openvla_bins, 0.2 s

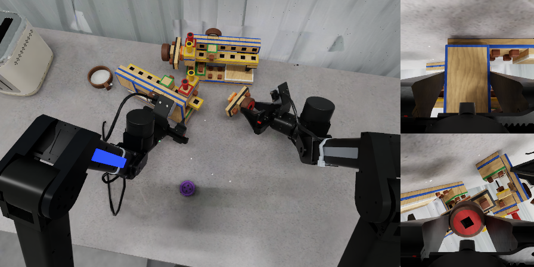R 139 -73 726, -74 -43 52, -67 38 -64, 51. L -79 -52 767, 41 -48 78, -87 -46 18, 63. Camera 757, 0 -37 -93

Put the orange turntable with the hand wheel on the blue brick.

104 135 115 136 101 121 31 127 127 128 128 128 128 62
